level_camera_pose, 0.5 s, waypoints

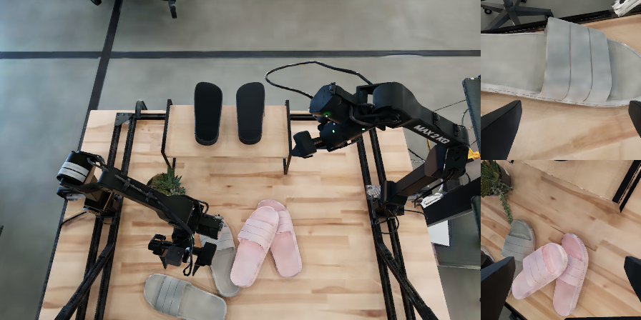R 167 705 359, -45 89 5, 82 39 42, 79. L -176 961 105, -16 74 -65, -97 -1 23, 79. Camera 1047, 0 90 43, 100 0 0
R542676340455589505582539542079 L456740276484574435403499523079

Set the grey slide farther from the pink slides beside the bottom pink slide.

R542676340455589506582539542080 L454741275481571432404501529080
